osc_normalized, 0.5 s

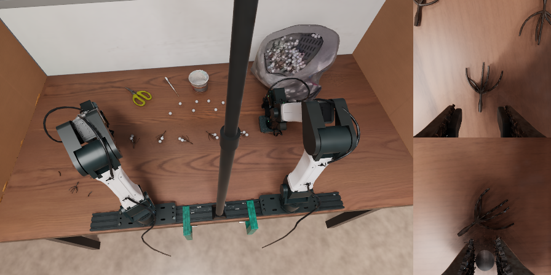R 328 -245 23, 35 0 -94, 1 -100 0, 13. L 274 440 44, 5 33 -94, 98 -20 -2, 27. Camera -199 43 879, 51 -3 -86, -8 -100 -2

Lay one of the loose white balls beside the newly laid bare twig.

[-0.005, 0.004, 0.002, 0.000, 0.000, 0.000, 0.82, 0.000, 0.000, 0.000, 0.000, 0.000, 0.000, 0.41]
